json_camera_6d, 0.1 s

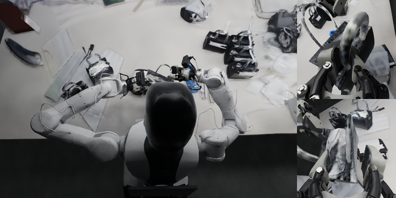R 127 -151 994, -95 -14 29, 30 -74 60, 61. L 10 -86 967, 91 -12 38, 16 99 -6, 9. Camera 1327, 0 -32 -95
{"right": {"position": [0.127, -0.151, 0.994], "rotation": [-0.132, -0.653, -0.745, 0.297, -0.744, 0.599], "gripper": 0.061}, "left": {"position": [0.010, -0.086, 0.967], "rotation": [0.371, -0.117, -0.921, 0.160, 0.985, -0.061], "gripper": 0.009}}

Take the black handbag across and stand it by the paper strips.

{"right": {"position": [0.122, -0.153, 0.996], "rotation": [-0.130, -0.656, -0.744, 0.299, -0.741, 0.601], "gripper": 0.056}, "left": {"position": [0.010, -0.086, 0.967], "rotation": [0.371, -0.116, -0.921, 0.158, 0.986, -0.061], "gripper": 0.000}}
